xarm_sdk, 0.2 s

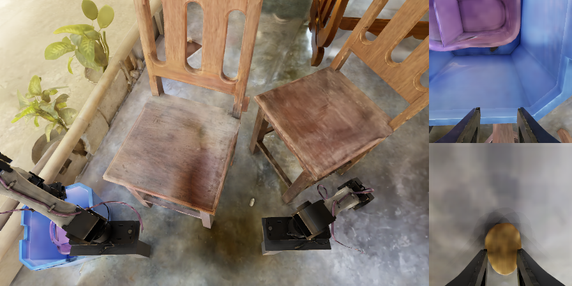R 99 -509 18, -3 4 -100, -89 -46 0, 23. L 153 569 355, 4 2 -100, 97 25 4, 29. Camera -134 -44 1367, 47 -1 -88, -2 -100 0
right.set_servo_cartesian([99.2, -509.0, 17.7, 179.8, 2.9, -62.7])
right.set_gripper_position(223)
left.set_servo_cartesian([153.2, 568.8, 354.6, 177.5, -0.7, 104.3])
left.set_gripper_position(279)

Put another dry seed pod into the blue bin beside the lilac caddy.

right.set_servo_cartesian([99.2, -510.2, 16.7, 179.2, 2.6, -78.7])
right.set_gripper_position(201)
left.set_servo_cartesian([153.3, 568.7, 354.4, 177.6, -0.6, 104.4])
left.set_gripper_position(281)
